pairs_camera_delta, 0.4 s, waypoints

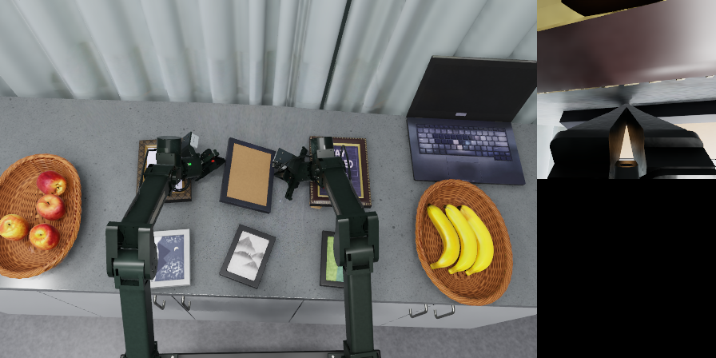R 27 -11 1253, -73 8 68, -32 84 -44, 0. L -144 -46 1204, 65 -15 75, -67 36 65, 29. Camera 1135, 4 -43 -90

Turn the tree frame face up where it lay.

R: position x=+6 y=+2 z=+0 rotation rx=-0.1 ry=+1.9 rz=-0.7 | L: position x=+72 y=-14 z=-50 rotation rx=+0.7 ry=+12.1 rz=-2.1 grip=+15
